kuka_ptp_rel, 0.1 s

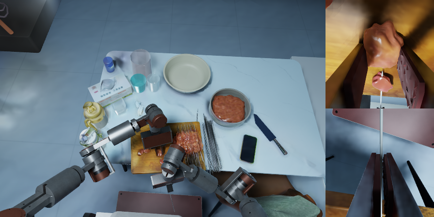R joints 138 -97 -145 -91 40 121 -129, 270 -42 40, 0 0 -100, -31 95 0, 2. L joints -133 -109 148 -56 -50 99 -79, 428 10 42, -37 -13 -92, 32 -95 0, 23. Camera 42 -32 1258, 47 3 -88, 6 -100 0

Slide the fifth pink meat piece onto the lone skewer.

R: PTP_REL {A1 0.11, A2 -0.01, A3 0.01, A4 0.28, A5 0.00, A6 -0.19, A7 -0.17}
R: GRIP(0.0)
L: GRIP(19.1)
